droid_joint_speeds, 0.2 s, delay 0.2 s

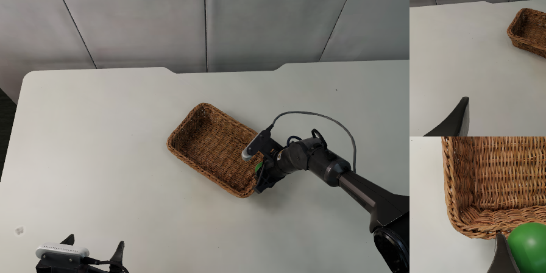R joints 27 101 -63 13 40 -31, 321 -105 123, 15 26 -95, 75 -66 -6, 44. L joints -6 6 -29 -3 62 2, 119 281 277, 80 -13 -58, -16 -99 1, 99. Camera 4 50 1036, 42 0 -91, -2 -100 -1

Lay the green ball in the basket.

[0.20, 0.44, -0.69, -0.27, 0.22, 0.55, 0.72, 0.00, 0.00, 0.00, 0.00, 0.00, 0.00, 0.00]
